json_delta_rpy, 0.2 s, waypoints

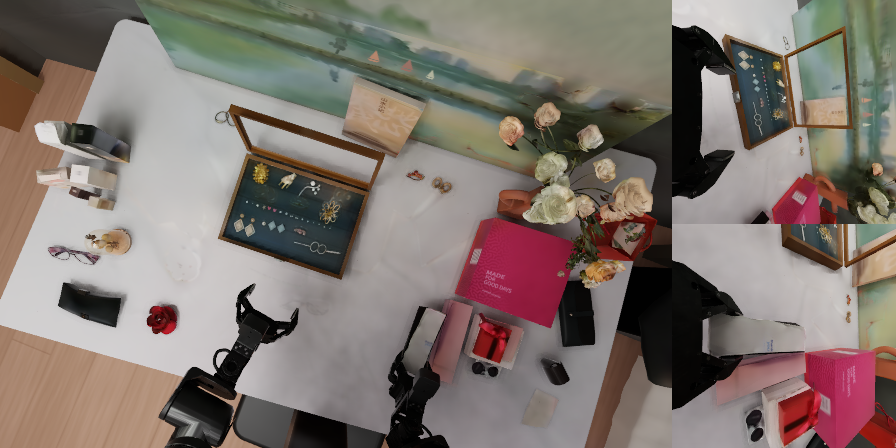R 203 -146 60, 57 -2 -82, -3 -100 1, 60. L 251 232 165, 79 -10 -60, -15 -99 -3, 107. Camera 393 138 1171, 6 3 -100, 36 -93 0

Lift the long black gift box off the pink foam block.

{"right": {"position": {"x": -12.9, "y": 26.0, "z": -10.5}, "rotation": {"roll": 0.4, "pitch": 0.4, "yaw": 0.3}, "grip": 0.18}}
